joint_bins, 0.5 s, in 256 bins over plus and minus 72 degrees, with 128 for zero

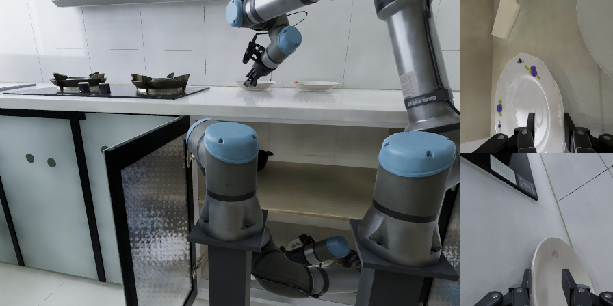R joints -43 -112 -75 -201 -83 127, 623 249 786, 69 57 -45, 64 -19 74, 39. L joints 35 68 -50 110 51 -243, 432 85 38, 26 74 -62, 0 -64 -77, 34. Camera -577 49 863, 93 21 -31, 23 -97 0

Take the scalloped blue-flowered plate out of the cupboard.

128 128 128 128 128 128 111 128 127 133 124 128 128 14
